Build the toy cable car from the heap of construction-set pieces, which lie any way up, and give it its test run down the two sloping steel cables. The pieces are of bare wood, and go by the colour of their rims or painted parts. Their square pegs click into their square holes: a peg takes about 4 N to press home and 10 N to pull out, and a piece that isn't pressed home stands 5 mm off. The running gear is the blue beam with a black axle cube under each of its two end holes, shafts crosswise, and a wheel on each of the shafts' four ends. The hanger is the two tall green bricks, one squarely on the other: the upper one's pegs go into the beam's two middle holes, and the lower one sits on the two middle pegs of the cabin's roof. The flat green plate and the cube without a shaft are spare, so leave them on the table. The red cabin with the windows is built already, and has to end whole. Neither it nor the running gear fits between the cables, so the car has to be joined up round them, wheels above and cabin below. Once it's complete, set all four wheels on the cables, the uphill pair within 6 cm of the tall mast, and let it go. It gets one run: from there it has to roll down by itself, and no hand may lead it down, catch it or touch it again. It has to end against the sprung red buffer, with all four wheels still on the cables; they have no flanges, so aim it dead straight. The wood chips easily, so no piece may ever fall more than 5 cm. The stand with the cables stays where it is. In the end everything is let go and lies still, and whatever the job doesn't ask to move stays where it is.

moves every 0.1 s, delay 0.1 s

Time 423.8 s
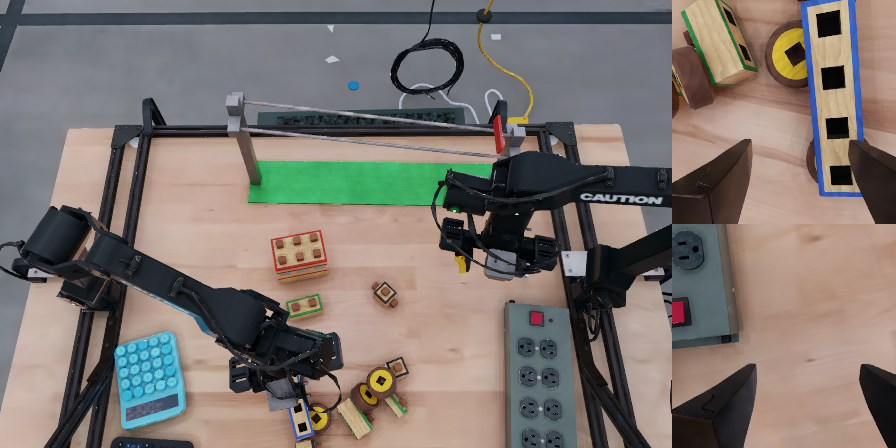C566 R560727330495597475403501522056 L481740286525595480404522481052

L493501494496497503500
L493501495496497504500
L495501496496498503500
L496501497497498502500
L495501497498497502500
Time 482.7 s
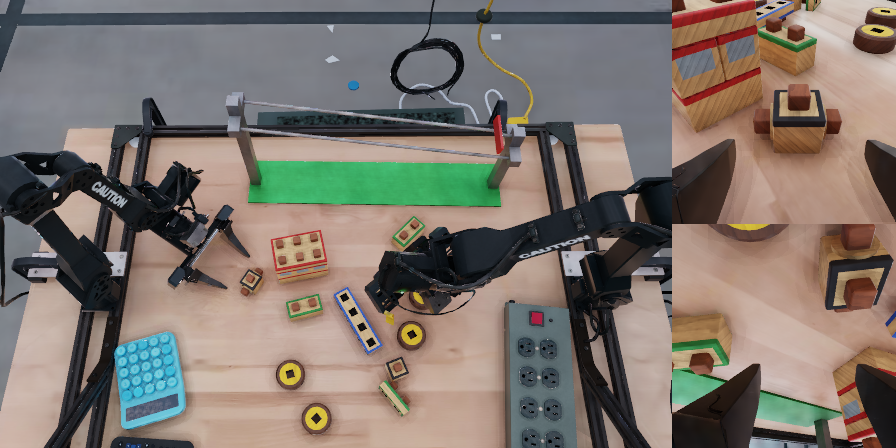C566 R518740335462586534423491437051 L449750338579538452448499415070

R486503467493504493500
R487503468493504494500
R490504468493504494500
R492503468494505494500
R494504469495505494500
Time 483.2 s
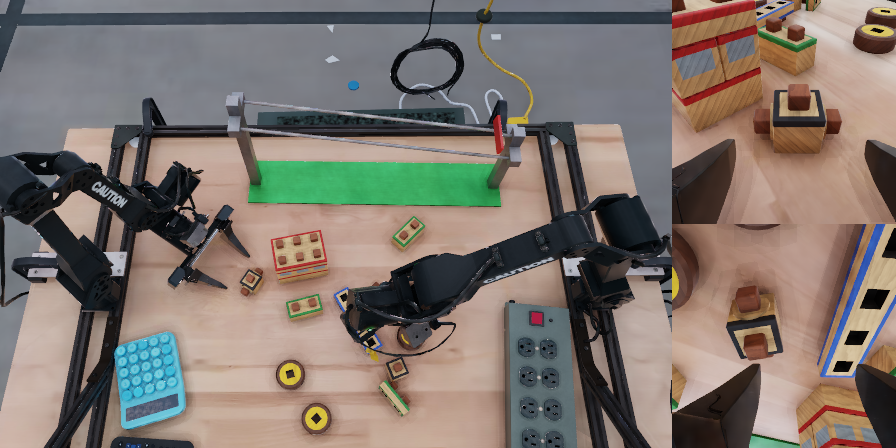C566 R513741321473592528418493443051 L449750338579538452448499415070

R496502481497503496500
R498502486498502496500
R499502486498502496500
R500502484498503497500
R500502487498502498500
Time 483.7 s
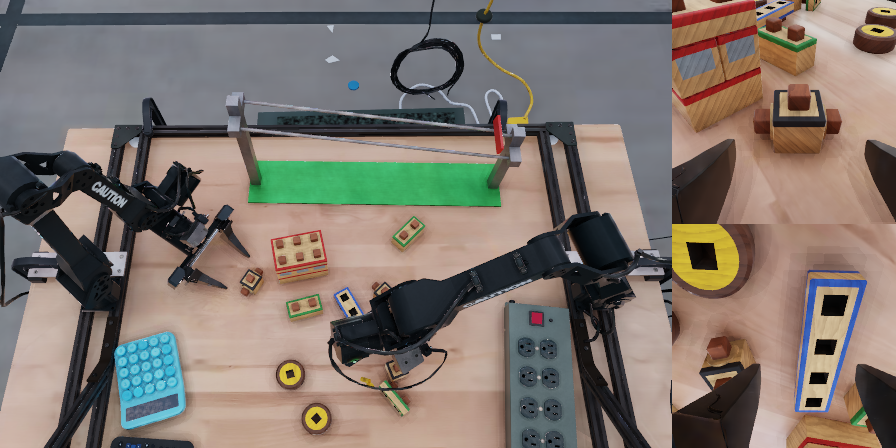C566 R512743312482595525415497448051 L449750338579538452448499415070

R499501489498501498500
R500502492499501498500
R500501493499502498500
R500501494
R500501495
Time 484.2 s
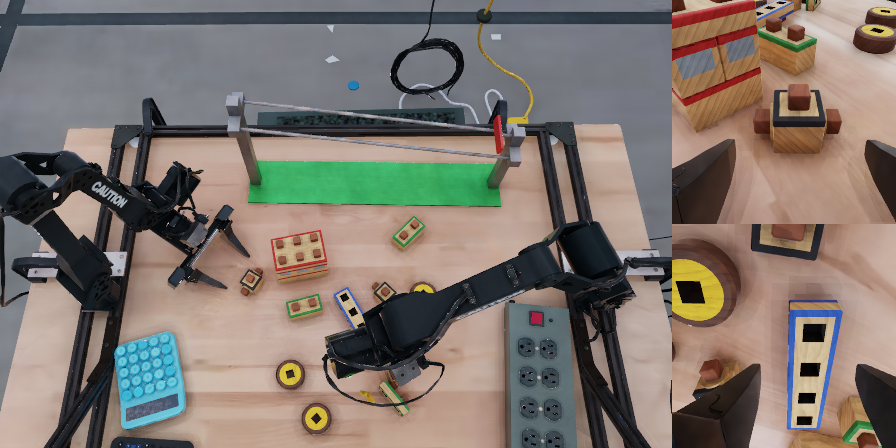C566 R512743308486596524413499451051 L449750338579538452448499415070

R500501495499501499500
R499500494
R499500496
hold
hold
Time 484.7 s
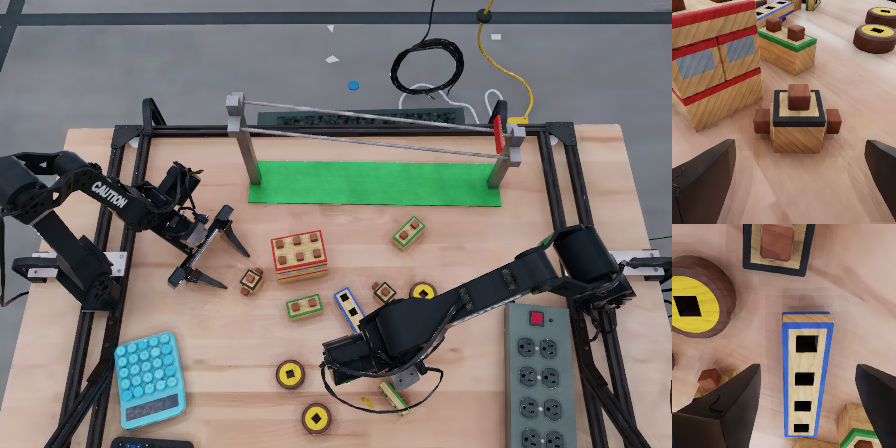C566 R511744305487596523413500452051 L449750338579538452448499415070

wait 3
R500508501
R498515503500500499500
R497518504
R497518504
R497518504
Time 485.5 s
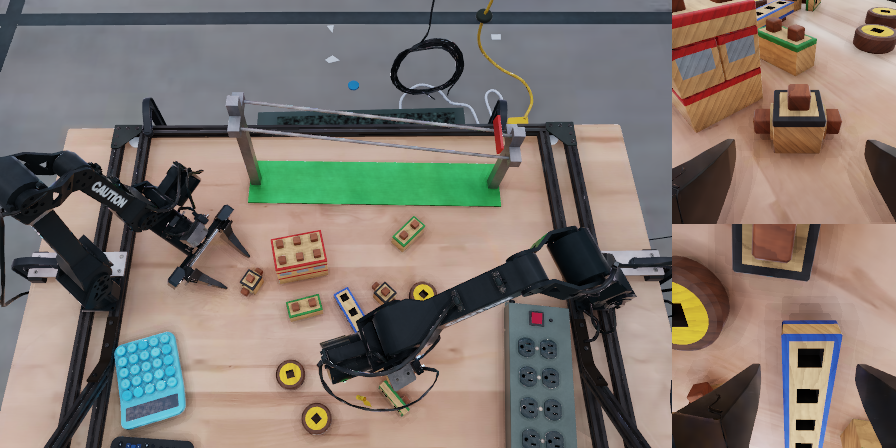C566 R511749307488597523412501452051 L449750338579538452448499415070

R497518505
R498510503500500500460
R500504501500500500460
R500499500500500500461
R500500500500500500469
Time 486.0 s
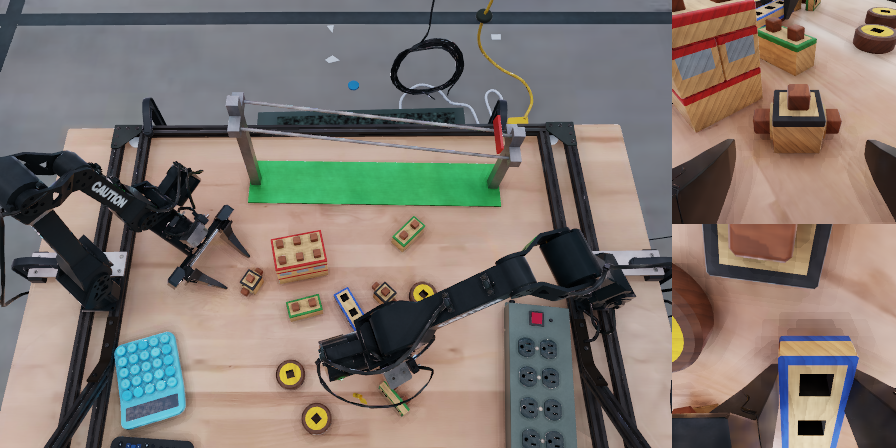C566 R510755308488597523412501452031 L449750338579538452448499415070

R499499500500500500469
R500500499500500500469
R500490500
R500480500
R499473500
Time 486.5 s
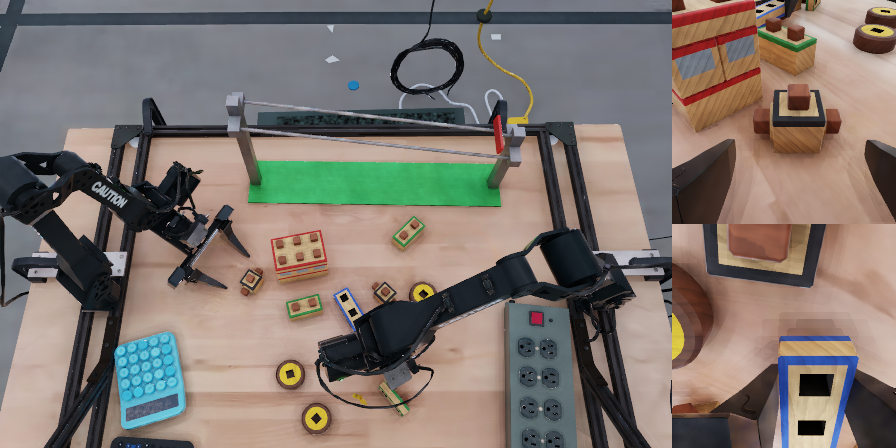C566 R510753308488597523412501452031 L449750338579538452448499415070

R500474500
R500484500
R500494500
hold
hold
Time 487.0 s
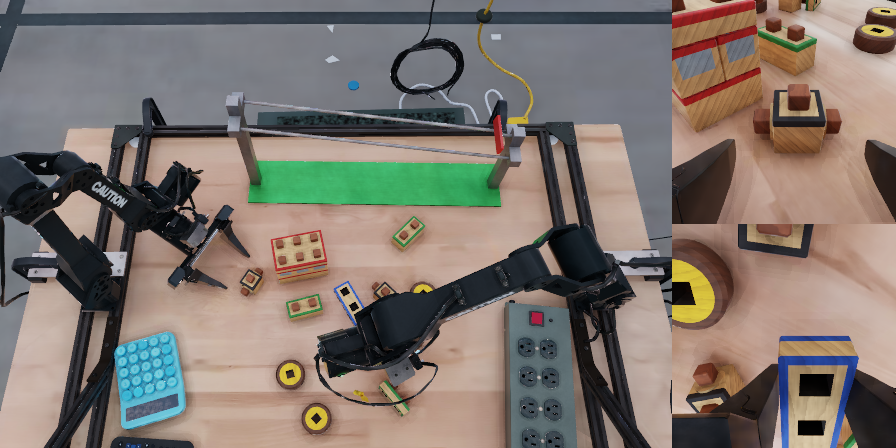C566 R510745308488597523412501452031 L449750338579538452448499415070

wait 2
L503486504
L505471506
L505471506
L503470503
L501466501
L500465499
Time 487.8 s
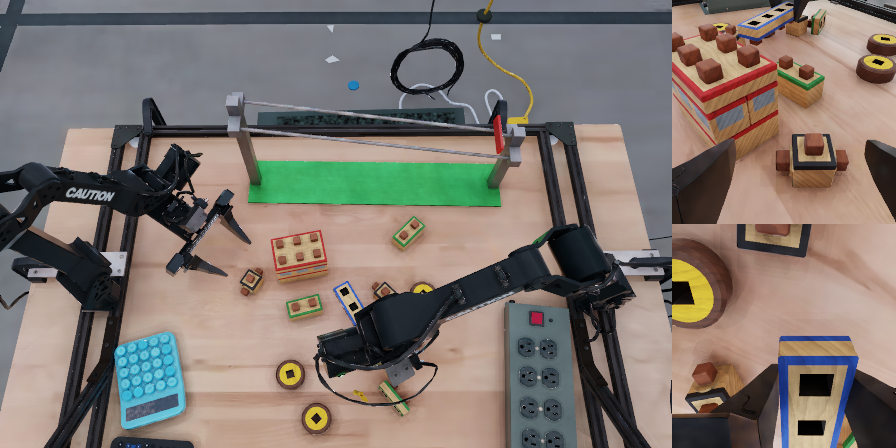C566 R510745308488597523412501452031 L451736340579538452448499414070

L497466496501500500500
L495465493503501500500
L496472494
L501487496508503499500
L505497497514505499500
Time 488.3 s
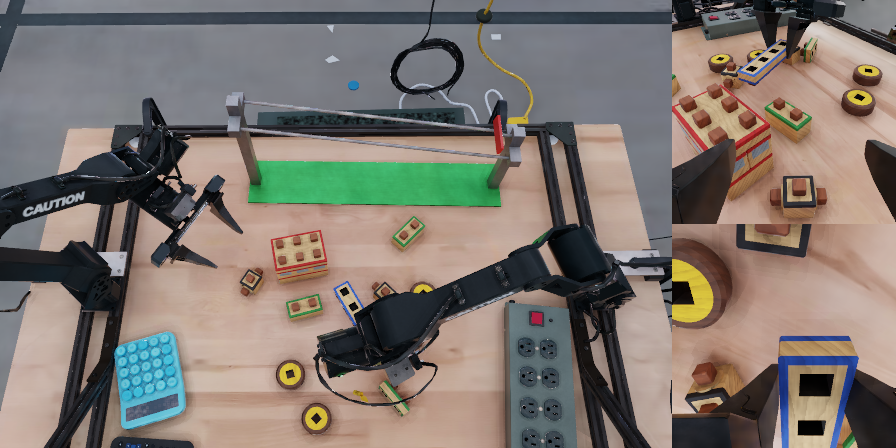C566 R510745308488597523412501452031 L450723339578539452447502415070

L509502498518506498500
L511505500519506497500
L512506500519506497500
L513506500519506497500
L514503500519506496495
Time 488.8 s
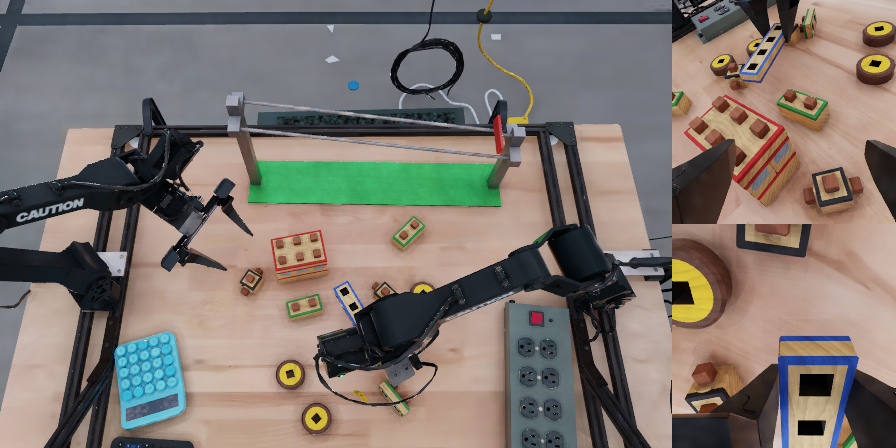C566 R510745308488597523412501452031 L455724338575550457439529426070

L514502500519506496495
L514500500519506495495
L515499499518505495500
L516497499518505494500
L516497498518505494500
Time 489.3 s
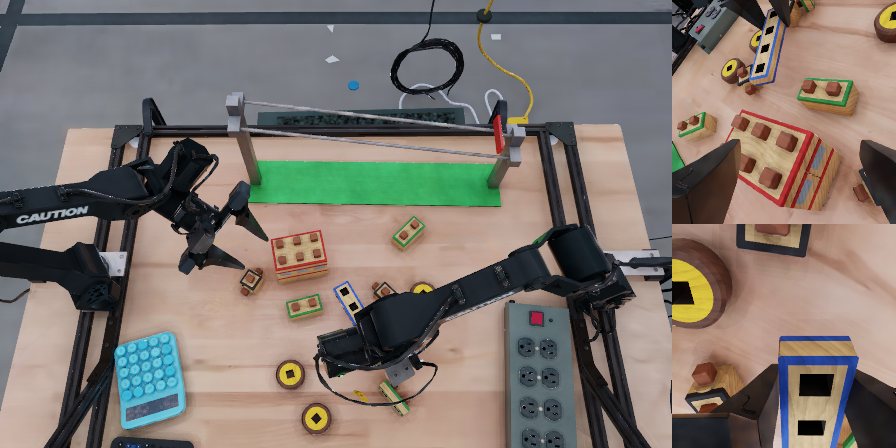C566 R510745308488597523412501452031 L462725338576556467435555447064

L516495498517505494500
L515494497517504493500
R499495500493500504490 L516492496516504493495
R497489500487499508490 L515492496516504493495
R497485500484498510490 L516489494516504492495
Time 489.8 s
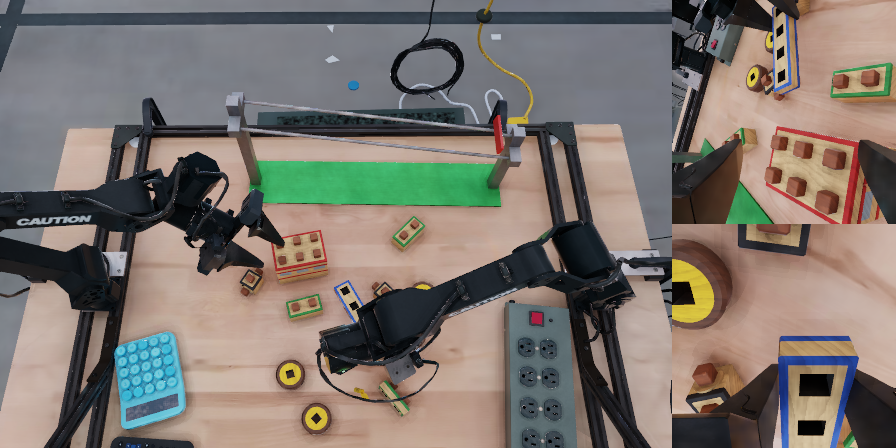C566 R510743308485597518412495452031 L470722336580556477439574471061

R497484500485497511490 L516489493516503492500
R497482500486496512490 L515487492515503491500
R498481500486495512490 L514487493514502492500
R499479500487495513490 L514485492514502491500
R501479500488495513490 L513484491514502491500
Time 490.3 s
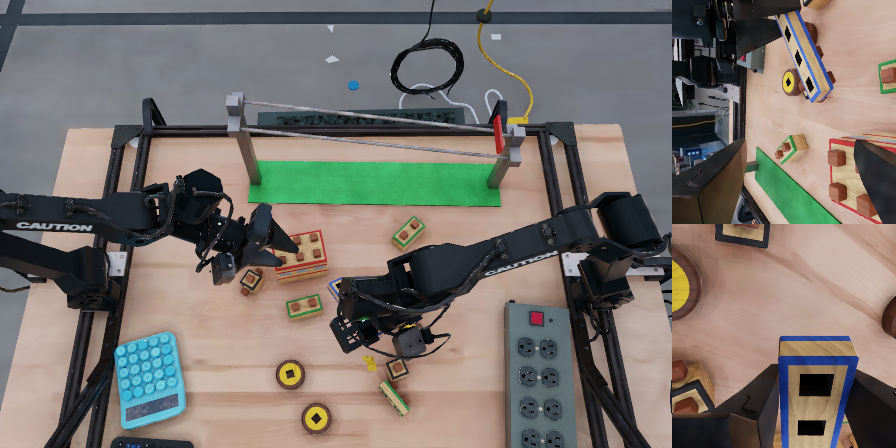C566 R508734308464592489420463453031 L479716332587548486452587498058

R502477501489494514490 L513485489513502491495
R503477501489494514490 L513486488513501491495
R505476501490493515490 L516492486513500489500
R506476501491493516490 L518498484514500488500
R508475501493493517490 L516505482514500487500
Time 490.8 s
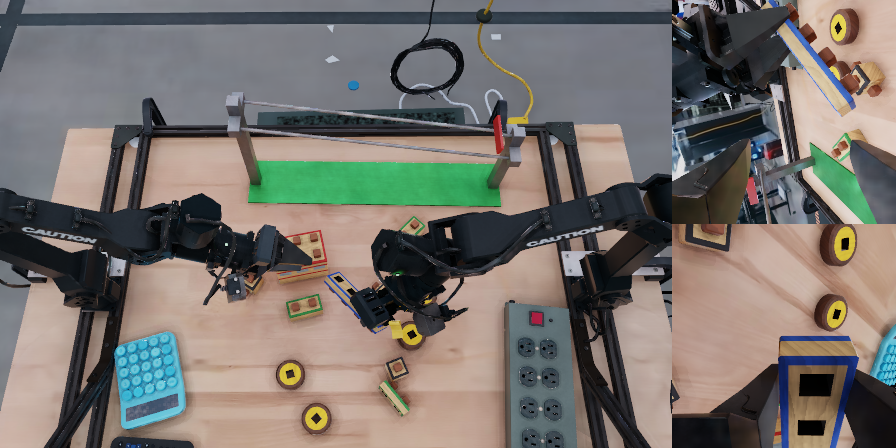C566 R509723309446579470435438455031 L486711327593535493466592519054

R509475501493493517490 L514510479513500487500
R509479501494492516490 L508514479512498487500
R507482500495492517490 L503512478511498487500
R496491498497492518490 L494510479510498487500
R488501496497491518490 L489509480508497487500
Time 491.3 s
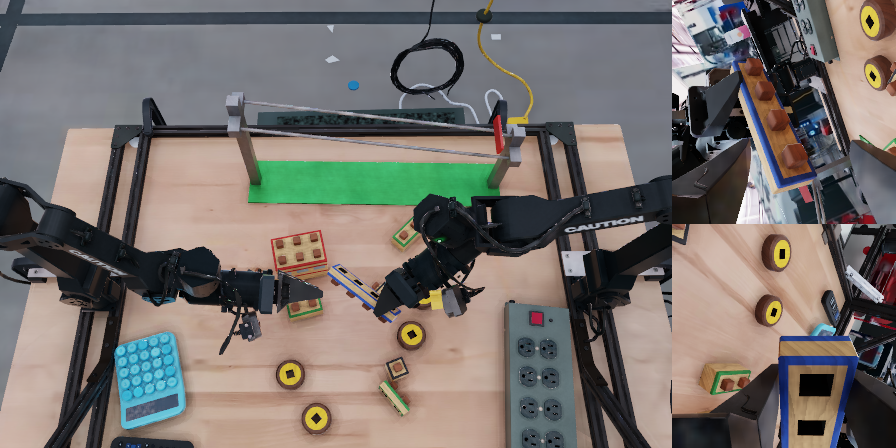C566 R512713309430556455463418456031 L490715316599514499488591539054

R490503498498495510490 L492505488505498492500
R491507499499496508490 L497502496502499497500
R489508497500496509490
R489509498500496510490
R492508498500496507490
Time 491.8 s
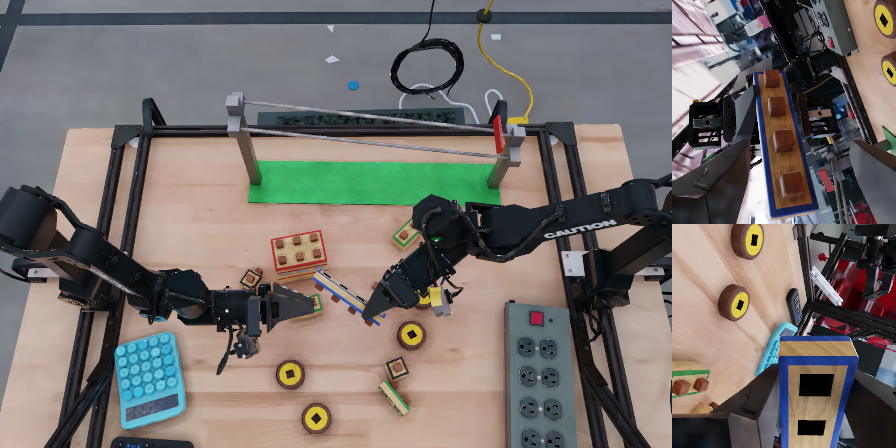C566 R506715308425540447484412456031 L488716312600503502496589545054

R494508498499497506490
R496507499500497506490
R498507499500497505490
R498505499500498505490
R499506498500498504490
